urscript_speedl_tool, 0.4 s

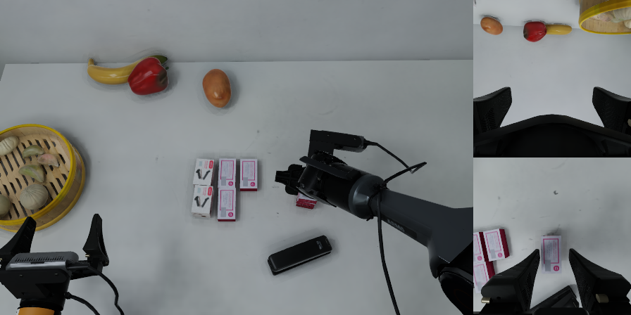R 122 774 308, 7 94 33, 98 -1 -19, 51. L -293 634 188, -2 20 98, -100 3 -2, 100. Camera 830, -3 90 43, 100 3 0

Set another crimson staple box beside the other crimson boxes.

speedl(in_tool([0.000, 0.000, 0.002, -0.01, 0.00, 0.00]), a=5) # right
rq_move(139) # right
speedl(in_tool([0.000, 0.000, 0.000, 0.00, 0.00, 0.00]), a=5) # left
rq_move(0) # left
